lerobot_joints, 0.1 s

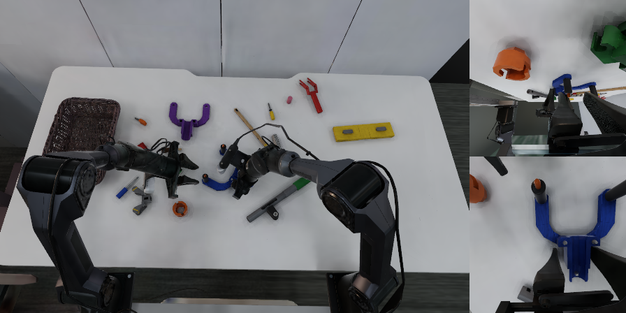R joints 38 121 -68 7 26 -30, 314 -33 20, 11 23 -97, 88 -47 -1, 61. L joints -7 116 -51 -73 47 -38, 310 112 62, 3 -70 -71, 100 4 0, 39. Camera -9 15 903, 41 -3 -91, -1 -100 3
{"right_j1.pos": 37.7, "right_j2.pos": 121.4, "right_j3.pos": -67.6, "right_j4.pos": 6.8, "right_j5.pos": 26.5, "right_j6.pos": -30.0, "right_grip.pos": 61, "left_j1.pos": -7.1, "left_j2.pos": 116.5, "left_j3.pos": -51.0, "left_j4.pos": -72.7, "left_j5.pos": 46.5, "left_j6.pos": -38.3, "left_grip.pos": 39}

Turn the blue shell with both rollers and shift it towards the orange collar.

{"right_j1.pos": 37.6, "right_j2.pos": 121.4, "right_j3.pos": -67.4, "right_j4.pos": 6.7, "right_j5.pos": 25.7, "right_j6.pos": -29.8, "right_grip.pos": 62, "left_j1.pos": -7.1, "left_j2.pos": 116.5, "left_j3.pos": -51.0, "left_j4.pos": -72.7, "left_j5.pos": 46.5, "left_j6.pos": -38.3, "left_grip.pos": 40}
